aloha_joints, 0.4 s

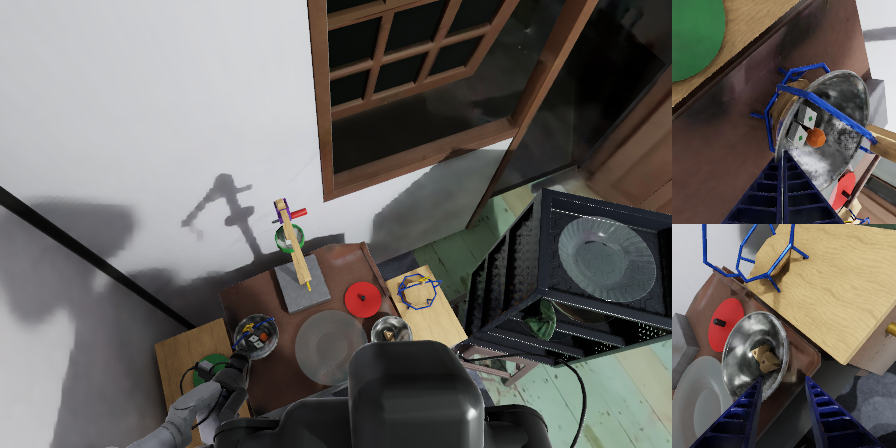R joints 32 -27 31 -112 41 18 11, 228 -173 86, 77 13 -62, -34 -74 -58, 39. L joints 13 72 -41 -115 -10 26 -71, 254 325 98, 57 -9 -82, 80 -19 57, 4. Camera 48 59 1342, 46 -1 -89, -4 -100 -1
[0.221, 1.256, -0.713, -2.009, -0.182, 0.452, -1.237, 0.03, 0.557, -0.471, 0.541, -1.955, 0.708, 0.317, 0.197, 0.38]

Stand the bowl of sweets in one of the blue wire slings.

[0.188, 1.224, -0.717, -1.940, -0.142, 0.413, -1.191, 0.00, 0.557, -0.471, 0.541, -1.955, 0.708, 0.317, 0.197, 0.39]
